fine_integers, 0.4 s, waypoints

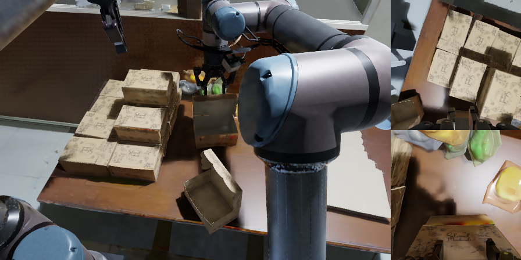R 594 39 169, -17 -5 -98, 25 -97 0, 57. L 435 261 423, 2 -6 -100, 94 33 0, 20. Camera -117 -10 764, 66 11 -74, 15 -99 -1
59429,3897,16920,30785,3967,-2730,5695,43506,26137,42329,17802,25184,-601,2006

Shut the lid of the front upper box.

56030,3056,16029,30808,3968,-2752,5677,43501,26138,42328,17796,25190,-590,1973
